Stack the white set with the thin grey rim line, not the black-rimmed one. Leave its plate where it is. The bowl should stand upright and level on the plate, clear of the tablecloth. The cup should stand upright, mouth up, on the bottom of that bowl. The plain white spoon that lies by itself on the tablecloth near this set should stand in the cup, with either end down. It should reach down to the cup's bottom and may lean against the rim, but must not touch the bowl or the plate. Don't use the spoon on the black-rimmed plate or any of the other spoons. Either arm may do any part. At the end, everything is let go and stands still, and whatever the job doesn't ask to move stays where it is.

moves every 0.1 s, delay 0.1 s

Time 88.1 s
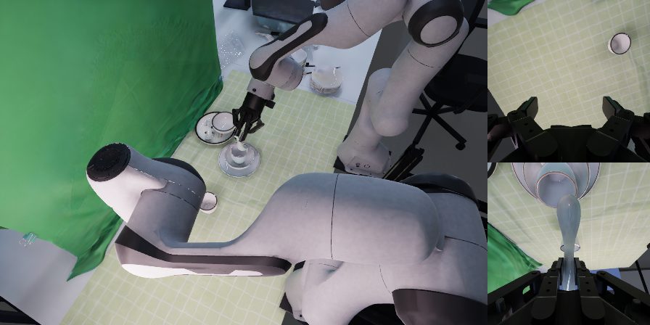C560 R495713402460567438582496443015e608596416 L449675304500600500571500571085e565598273

R497501505496498505490
R497501504496498505490
R498502508495498505490
R498502509494498505490
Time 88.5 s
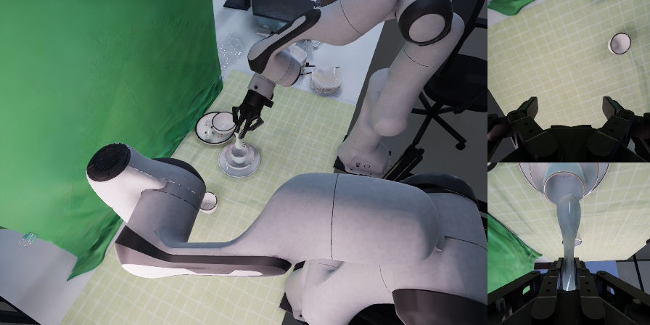C560 R495713404457559432584499446015e604597417 L449675304500600500571500571085e565598273

R498501505497499503490
hold
hold
hold
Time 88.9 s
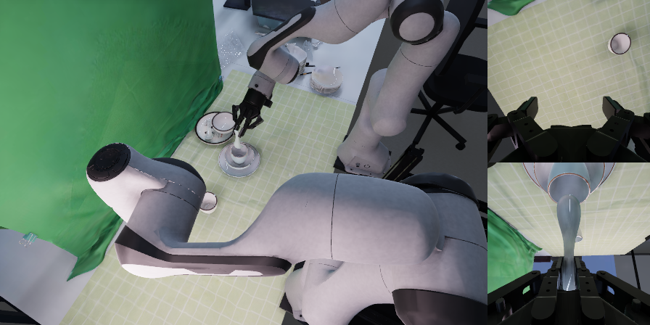C560 R494713406456555429585500447015e602597419 L449675304500600500571500571085e565598273

hold
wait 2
R502507502498500501490
R503515504496500503490
R503525506495500503490
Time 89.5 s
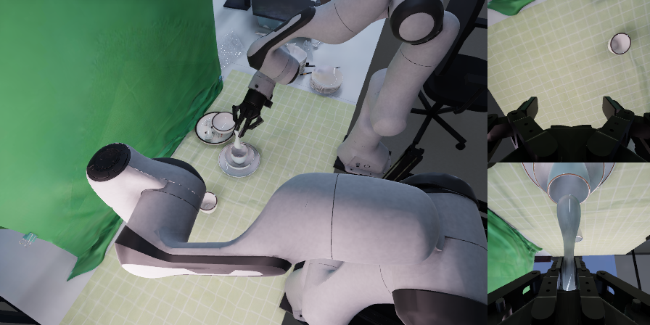C560 R495715406455554429585500447015e600598419 L449675304500600500571500571085e565598273

R502528506496500503490
R500526502
R499524500
R498520500
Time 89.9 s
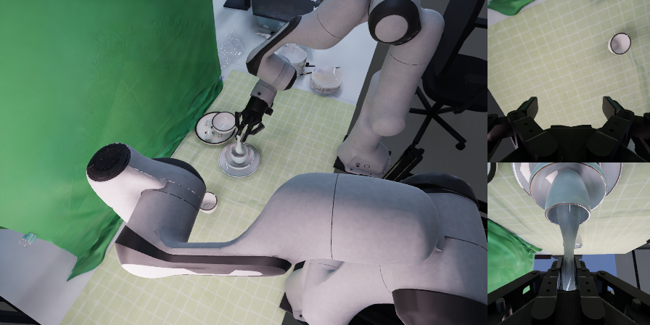C560 R496726408453549426585500447015e591601422 L449675304500600500571500571085e565598273

R498517500
R498512500
R499511500
R499506500
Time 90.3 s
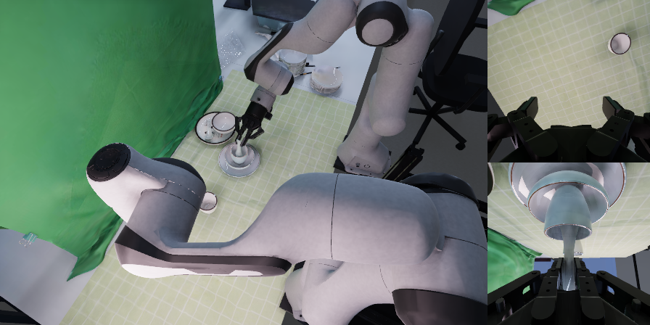C560 R496732408454549426585500447015e585603423 L449675304500600500571500571085e565598273

R499503500
R499502500500500500527
R499502500500500500527
R499502500500500500526
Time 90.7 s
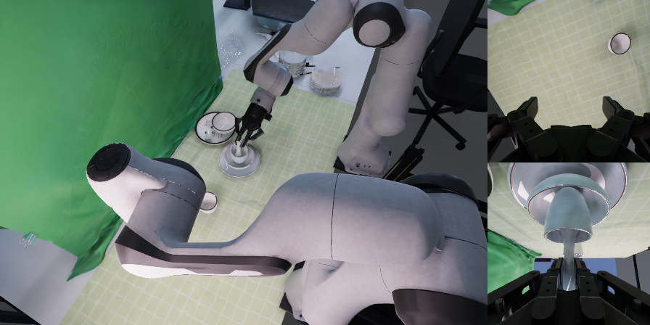C560 R496733408453549426585500447021e584604424 L449675304500600500571500571085e565598273

R499501500500500500517
R500501500500500500507
hold
R506494509
